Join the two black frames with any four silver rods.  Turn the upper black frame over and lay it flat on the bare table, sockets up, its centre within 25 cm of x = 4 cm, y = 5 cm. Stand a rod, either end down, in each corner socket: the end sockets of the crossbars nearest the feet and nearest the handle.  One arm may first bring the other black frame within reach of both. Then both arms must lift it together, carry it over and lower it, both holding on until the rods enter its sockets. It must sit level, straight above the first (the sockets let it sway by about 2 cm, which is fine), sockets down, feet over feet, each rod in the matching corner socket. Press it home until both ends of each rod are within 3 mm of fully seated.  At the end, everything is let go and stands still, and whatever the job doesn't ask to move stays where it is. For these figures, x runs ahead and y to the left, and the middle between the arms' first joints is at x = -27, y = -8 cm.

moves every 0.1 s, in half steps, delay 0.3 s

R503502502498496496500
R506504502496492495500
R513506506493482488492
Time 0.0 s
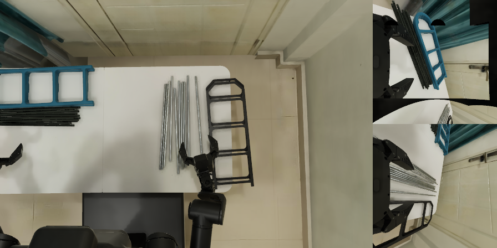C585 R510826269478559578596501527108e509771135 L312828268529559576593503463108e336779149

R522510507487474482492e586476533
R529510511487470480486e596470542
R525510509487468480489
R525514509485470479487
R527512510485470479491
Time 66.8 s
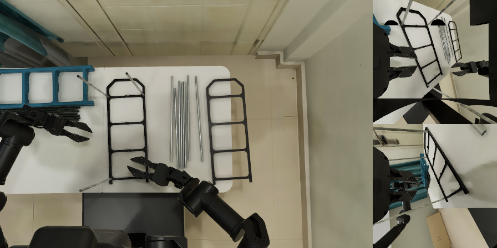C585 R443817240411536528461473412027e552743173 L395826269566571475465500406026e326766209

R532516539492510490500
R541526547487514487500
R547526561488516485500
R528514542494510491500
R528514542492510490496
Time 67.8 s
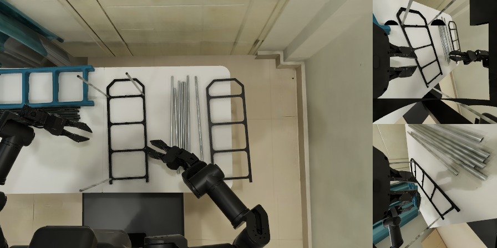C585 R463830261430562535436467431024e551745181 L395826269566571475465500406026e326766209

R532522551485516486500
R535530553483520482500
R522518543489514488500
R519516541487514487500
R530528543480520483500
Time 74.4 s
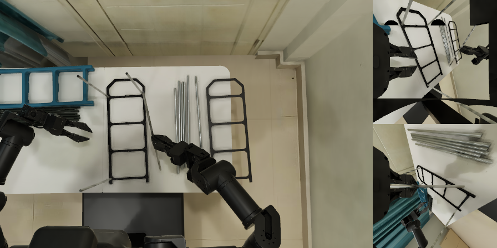C585 R466809262423552538437450441009e557729182 L395826269566571475465500406026e326766209

R479486444520478517492
R480486447520478517492
R480488449523476517492
R481488452523476517492
R483488456523476517492
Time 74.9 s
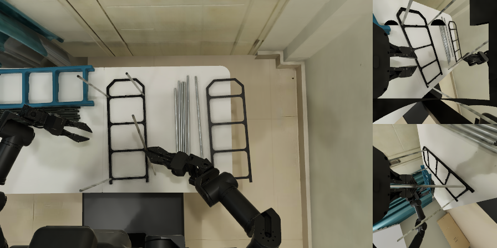C585 R460803249409530528460455420009e557728179 L395826269566571475465500406026e326766209

R484490459523476517492
R487494461524476515492
R490494460525476513492
R491496461525476513492
R494498461525476513492
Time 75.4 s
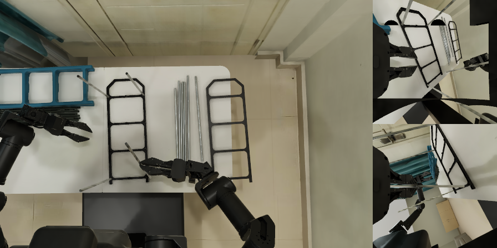C585 R455800236401512510487469406009e553740174 L395826269566571475465500406026e326766209

R498502463524474511492
R500504467522476510492
R501502484515486507492
R501504487511490505492
R505504482514488504492
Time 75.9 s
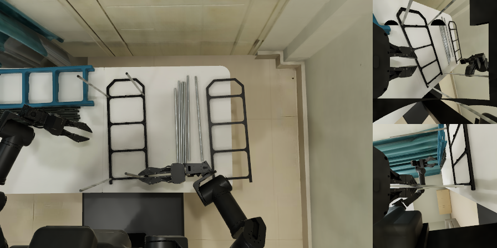C585 R454800225401502487513490401009e548751172 L395826269566571475465500406026e326766209

R504504483511488505492
R503504492508492503492
R501508498
R500512500
R500514500
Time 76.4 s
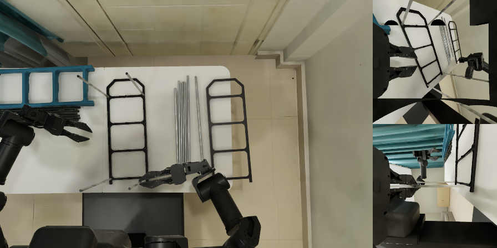C585 R455802221402500478522500402009e544757173 L395826269566571475465500406026e326766209

R499514502
R499508502
Re504496509
Re505494508
hold
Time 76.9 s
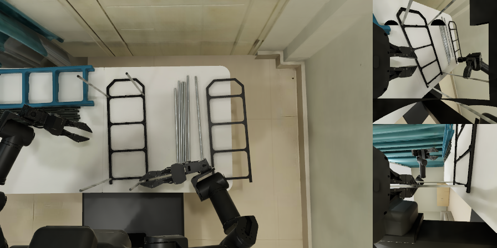C585 R455805221402500478522500402009e542759173 L395826269566571475465500406026e326766209

hold
hold
R501502503
R501504503
R499506502
R500508500
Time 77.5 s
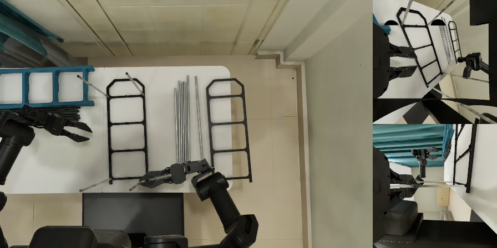C585 R455805221403500478522500403009e542759174 L395826269566571475465500406027e326766209

R501510498
R501510498
R498512499e500500514
R500500500
R500500500500500500492
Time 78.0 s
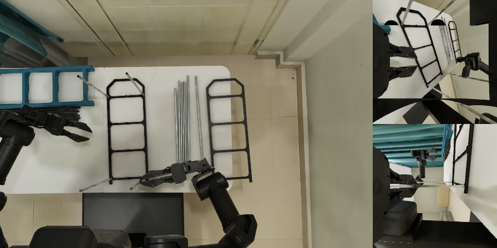C585 R455806221402500478522501402009e542760174 L395826269566571475465500406027e326766209

R500498500
hold
hold
hold
R498492499
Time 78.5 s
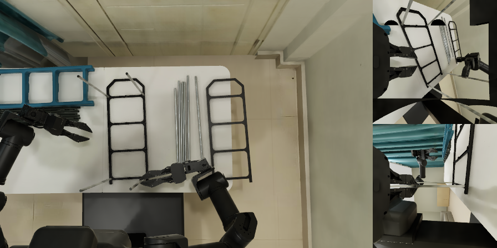C585 R455806221402499478522501402009e542759176 L395826269566571475465500406027e326766209

R498486499
R499478497
R500474500497500501492
R500488500
R500506500
R500514500
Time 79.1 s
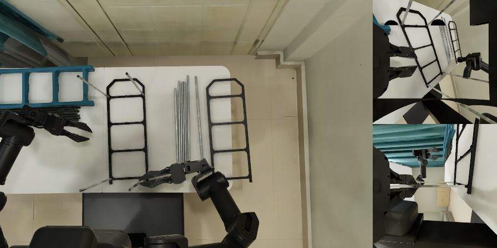C585 R455803221403499478522500403009e543757176 L395826269566571475465500406027e326766209

R500514500
R500508500e500500507
Re504496509
hold
hold
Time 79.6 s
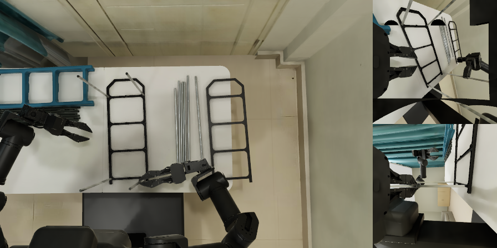C585 R454804221403498478522500403009e543758176 L395826269566571475465500406027e326766209

hold
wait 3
R500504500
R502508501
R500510500
R499510497
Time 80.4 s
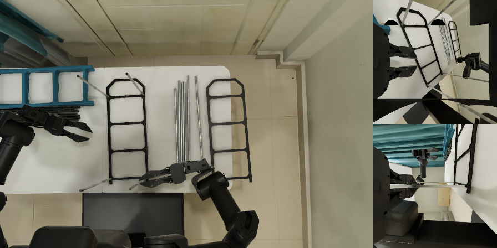C585 R455805221402499478522500402009e543757177 L395826269566571475465500406027e326766209

R499510497
R499510497
R499510497
R499512497
R499508497e499500509
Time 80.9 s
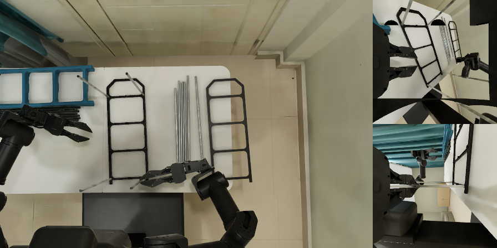C585 R455807221402499478522500402009e542759177 L395826269566571475465500406027e326766209

R499504497e504496509
hold
hold
hold
hold
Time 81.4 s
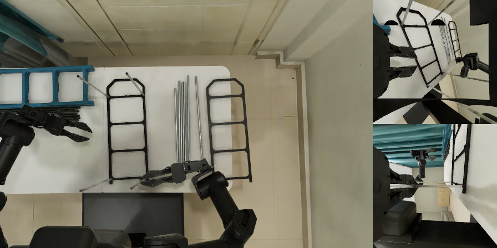C585 R455809221403499478522500403009e542759178 L395826269566571475465500406027e326766209

R500500500500500500514
hold
L498500499
R500500500500500500494
R500502500500500500507
R500502500500500500509 L498500499
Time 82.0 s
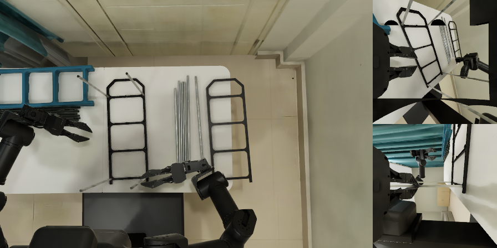C585 R455809221403499478522500403020e542759178 L395826269566571475465500406027e326766209

R511500502500500500510 L497500498500498500500
R521500504 L496500500e487490499
R546502510e510486514 L496500500500496500500e487490499
R561500515498502499500e512484515 L496500500
R558504513488512492500 L497500498500496500500
